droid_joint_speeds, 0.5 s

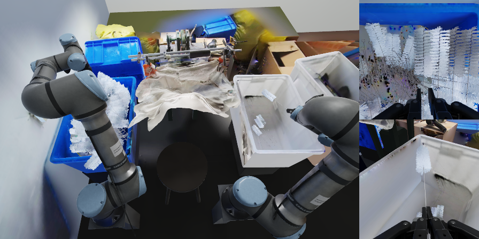R joints -136 -119 -112 -26 138 -73, 457 -687 76, 64 40 -65, 53 -85 0, 4. L joints -66 -124 -76 -71 90 -67, 698 473 116, 0 0 -100, 100 1 0, 15. Camera -174 -28 994, 55 -2 -83, -5 -100 -1

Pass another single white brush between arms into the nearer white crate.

[0.21, 0.07, 0.03, -0.17, -0.55, 0.13, 1.00, 0.00, -0.04, -0.05, 0.08, 0.00, 0.00, 0.82]
